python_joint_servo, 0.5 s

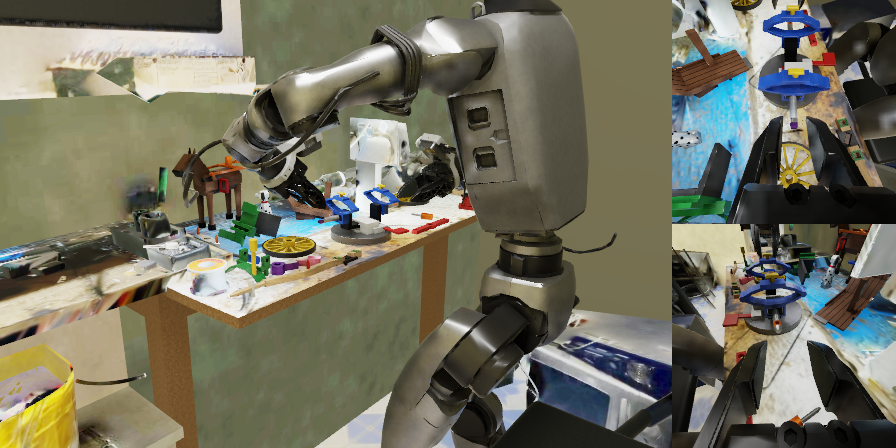R joints -39 -63 89 15 56 -50 29, 208 -89 54, 27 92 -30, 96 -29 -1, 37. L joints -53 72 -63 16 -39 -15 -67, 240 127 77, -14 -73 -66, -98 19 1, 21. Camera -363 749 302, 64 -71 -29, -74 -67 0
right.servo_j([-0.679, -1.093, 1.545, 0.264, 0.981, -0.876, 0.502])
right.gripper.move(0.037)
left.servo_j([-0.932, 1.256, -1.091, 0.272, -0.673, -0.255, -1.172])
left.gripper.move(0.021)

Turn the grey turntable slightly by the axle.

right.servo_j([-0.651, -1.109, 1.541, 0.273, 0.988, -0.902, 0.486])
left.servo_j([-0.953, 1.287, -1.101, 0.190, -0.645, -0.181, -1.128])
left.gripper.move(0.022)
